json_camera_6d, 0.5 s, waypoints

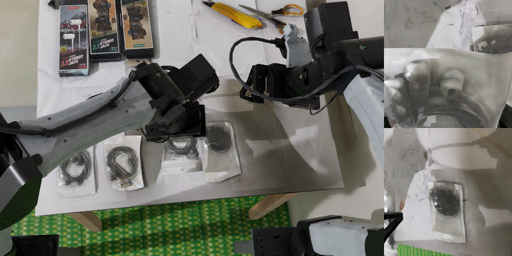R 144 -63 731, -44 13 89, 90 8 43, 97. L -24 7 799, 14 28 95, 99 -8 -12, 72. Camera 849, 8 -31 -95
{"right": {"position": [0.144, -0.063, 0.731], "rotation": [0.011, -0.988, 0.152, 0.897, 0.077, 0.435], "gripper": 0.097}, "left": {"position": [-0.024, 0.007, 0.799], "rotation": [-0.045, -0.955, 0.292, 0.989, -0.084, -0.123], "gripper": 0.072}}

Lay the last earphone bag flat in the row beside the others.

{"right": {"position": [0.212, -0.054, 0.734], "rotation": [-0.019, -0.990, 0.140, 0.996, -0.006, 0.089], "gripper": 0.097}, "left": {"position": [-0.051, 0.043, 0.863], "rotation": [-0.104, -0.942, 0.318, 0.990, -0.069, 0.119], "gripper": 0.068}}
